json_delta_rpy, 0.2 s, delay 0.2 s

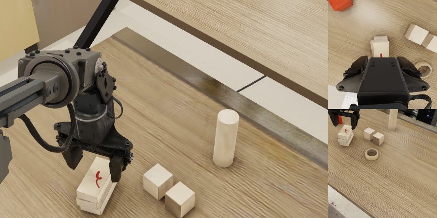R 276 154 71, 0 0 -100, 39 -92 0, 50. Camera 36 -192 576, 52 49 -70, 69 -73 0

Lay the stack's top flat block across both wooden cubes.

{"arm": {"position": {"x": -0.6, "y": -0.4, "z": -1.0}, "rotation": {"roll": -0.1, "pitch": 0.3, "yaw": -0.2}, "grip": 1.00}}
